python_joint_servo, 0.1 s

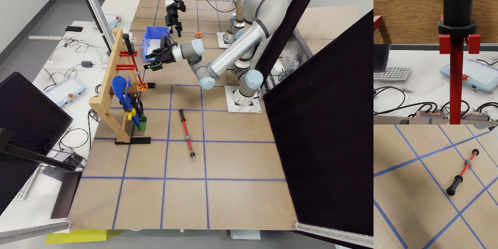R joints 101 -73 90 -103 -36 219, 516 76 306, -18 79 -59, 58 57 58, 87. L joints -70 -100 -122 24 73 6, 671 398 343, 95 5 -30, 5 -100 -1, 79. Camera 453 1085 914, -2 -47 -88, -100 -1 3
right.servo_j([1.756, -1.280, 1.573, -1.794, -0.630, 3.828])
right.gripper.move(0.087)
left.servo_j([-1.226, -1.740, -2.137, 0.418, 1.273, 0.105])
left.gripper.move(0.079)

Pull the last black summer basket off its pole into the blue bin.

right.gripper.move(0.088)
left.servo_j([-1.217, -1.713, -2.150, 0.404, 1.265, 0.108])
left.gripper.move(0.088)
